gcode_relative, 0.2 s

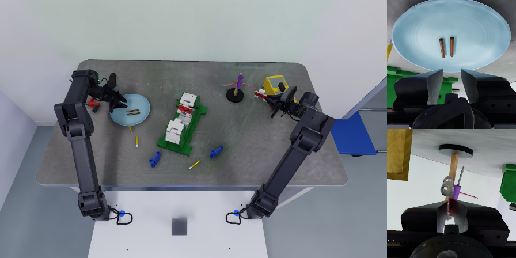R 505 -413 117, 66 72 -23, -75 64 -15, 6. L 498 274 77, 12 -67 -74, 98 18 0, 27. Camera -166 -34 928, 52 -2 -85, -1 -100 2

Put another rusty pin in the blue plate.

T1 G91 G1 X2.0 Y1.7 Z-1.9 A0.0 B0.0 C0.0 S0.0
T2 G91 G1 X0.0 Y0.0 Z0.0 A0.0 B0.0 C0.0 S27.9
